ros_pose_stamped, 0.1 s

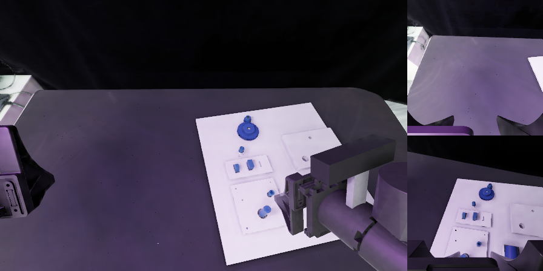R 308 -169 123, 76 21 -61, 26 -97 -1, 51. L 332 255 214, 74 2 -68, 1 -100 -2, 73. Camera 215 6 491, 55 -5 -84, -8 -100 1
right_pose: {position: {x: 0.3081, y: -0.1689, z: 0.1231}, orientation: {x: -0.891, y: -0.117, z: -0.435, w: 0.060}}
right_gripper: {position: 0.0513}
left_pose: {position: {x: 0.3323, y: 0.2555, z: 0.2137}, orientation: {x: -0.916, y: 0.000, z: -0.402, w: 0.012}}
left_gripper: {position: 0.0733}

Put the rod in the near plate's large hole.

right_pose: {position: {x: 0.3160, y: -0.2148, z: 0.1635}, orientation: {x: -0.909, y: -0.077, z: -0.408, w: 0.033}}
right_gripper: {position: 0.0740}
left_pose: {position: {x: 0.3323, y: 0.2557, z: 0.2137}, orientation: {x: -0.916, y: -0.001, z: -0.402, w: 0.013}}
left_gripper: {position: 0.0739}
